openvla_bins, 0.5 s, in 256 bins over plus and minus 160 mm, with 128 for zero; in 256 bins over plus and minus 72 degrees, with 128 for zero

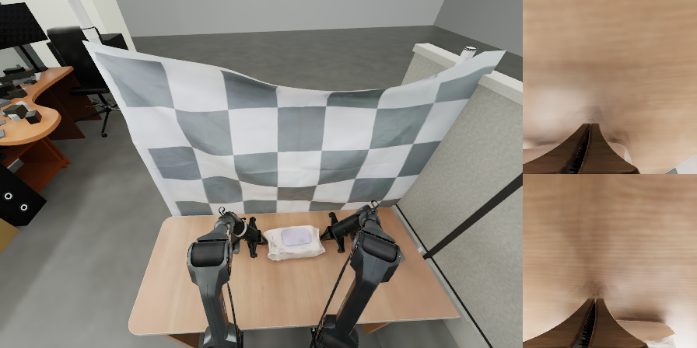R 267 272 898, -52 56 65, 1 77 -64, 0. L 8 288 893, 60 53 60, -5 -72 69, 0. Camera 857, -3 -71 -71

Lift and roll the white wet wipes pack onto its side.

128 128 128 128 128 128 0 127 128 128 128 128 128 0
